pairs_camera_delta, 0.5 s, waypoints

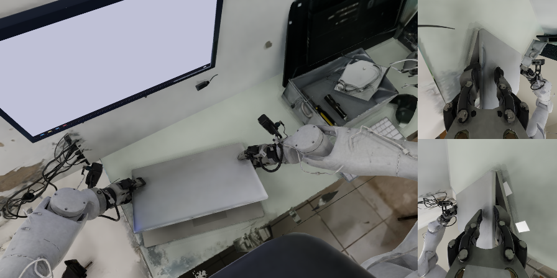R 110 65 931, -70 18 69, 68 47 56, 23. L -217 148 893, 52 -12 85, 49 -77 -41, 28. Camera 914, 0 -44 -90

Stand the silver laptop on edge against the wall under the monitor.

R: position x=+1 y=-3 z=-20 rotation rx=+5.1 ry=-1.1 rz=+0.6 grip=-23 | L: position x=+3 y=-3 z=-19 rotation rx=+5.7 ry=-1.3 rz=+0.8 grip=-28
